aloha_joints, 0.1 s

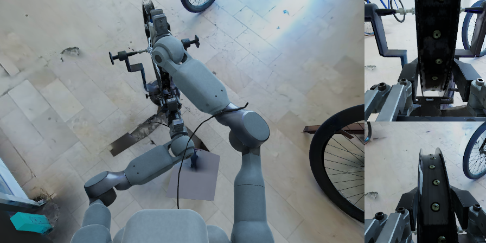R joints 27 86 -39 51 94 -37 38, 845 79 678, 85 23 -47, 25 -97 -1, 37. L joints 23 -78 36 -83 -43 4 -74, 675 40 439, 96 25 -8, 25 -97 -2, 37. Camera 73 -27 1507, 38 0 -92, -1 -100 0
[0.408, -1.364, 0.627, -1.453, -0.752, 0.065, -1.299, 0.37, 0.469, 1.502, -0.674, 0.896, 1.637, -0.654, 0.669, 0.37]

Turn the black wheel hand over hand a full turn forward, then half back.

[0.403, -1.363, 0.624, -1.468, -0.749, 0.074, -1.307, 0.33, 0.471, 1.483, -0.660, 0.942, 1.661, -0.662, 0.702, 0.63]
